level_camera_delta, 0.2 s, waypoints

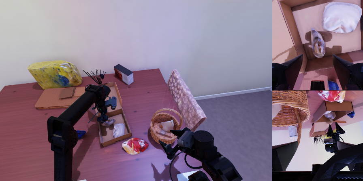R 131 597 262, -65 44 61, -73 -17 -66, 88. L -219 700 445, 0 100 0, 13 0 -99, 62. Camera 801, -2 72 69, 100 3 0

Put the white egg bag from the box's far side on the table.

R500500500 L506509503500500500501
